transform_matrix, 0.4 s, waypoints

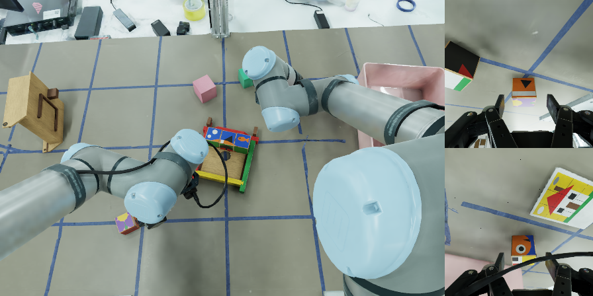R 682 -266 63, 23 -57 -79, 93 37 0, 65. L 327 230 64, -26 56 -79, -91 -42 0, 65. Camera 177 -20 801, 41 3 -91, -2 -100 -4
right matrix: -0.293 0.928 0.231 0.682 0.733 0.373 -0.569 -0.266 -0.614 0.003 -0.789 0.063; gripper: 0.065
left matrix: 0.328 -0.908 -0.262 0.327 -0.715 -0.419 0.560 0.230 -0.618 0.004 -0.786 0.064; gripper: 0.065

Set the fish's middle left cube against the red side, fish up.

right matrix: -0.318 0.914 0.250 0.688 0.722 0.405 -0.561 -0.286 -0.614 0.002 -0.789 0.030
left matrix: 0.327 -0.908 -0.262 0.327 -0.716 -0.419 0.559 0.231 -0.617 0.004 -0.787 0.064
